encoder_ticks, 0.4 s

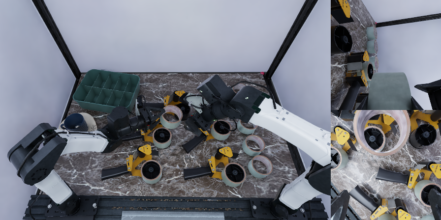R joints 53 95 96 -59 -2 -2, 264 -73 248, 31 43 -85, 80 -60 -1, 94. L joints -42 98 42 47 20 -80, 324 50 186, 49 -86 -13, -4 -17 98, 48. Camera -121 12 860, 57 3 -82, 2 -100 -2
2648,3132,3140,1381,2028,2021,94,1569,3163,2527,2586,2276,1141,48

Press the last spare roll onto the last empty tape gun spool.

2661,3214,3210,1377,2050,2038,95,1505,3231,2499,2732,2207,1065,32
